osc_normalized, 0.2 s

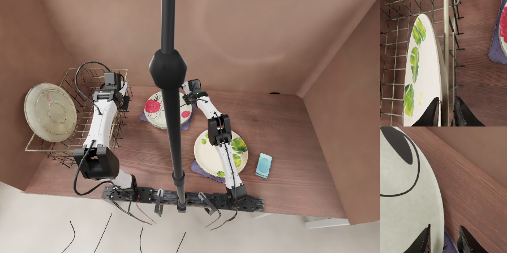R 622 23 78, 64 30 -70, 58 -79 20, 20. L 372 352 273, 52 33 -79, 8 -94 -34, 14. Camera -180 -30 964, 54 2 -84, 8 -100 2

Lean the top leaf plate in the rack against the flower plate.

[0.000, 0.000, 0.000, 0.000, 0.000, 0.000, 0.60, -0.001, 0.009, -0.032, 0.000, 0.000, 0.000, 0.71]
